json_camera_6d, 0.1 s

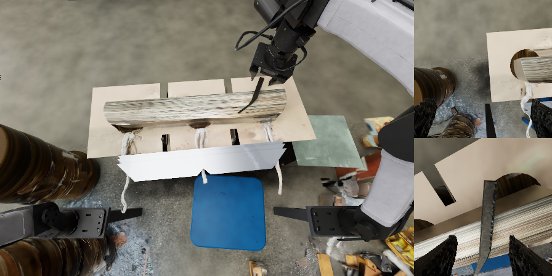R 164 -175 500, -5 22 97, 94 35 -4, 51. L -438 -117 306, 0 -11 99, 100 1 0, 94. Camera 1065, 0 -35 -94
{"right": {"position": [0.164, -0.175, 0.500], "rotation": [0.351, -0.909, 0.223, 0.935, 0.352, -0.035], "gripper": 0.051}, "left": {"position": [-0.438, -0.117, 0.306], "rotation": [0.009, -0.993, -0.114, 1.000, 0.009, -0.002], "gripper": 0.094}}

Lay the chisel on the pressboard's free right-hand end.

{"right": {"position": [0.165, -0.165, 0.499], "rotation": [0.375, -0.889, 0.264, 0.926, 0.370, -0.071], "gripper": 0.050}, "left": {"position": [-0.438, -0.117, 0.306], "rotation": [0.009, -0.993, -0.114, 1.000, 0.009, -0.002], "gripper": 0.094}}
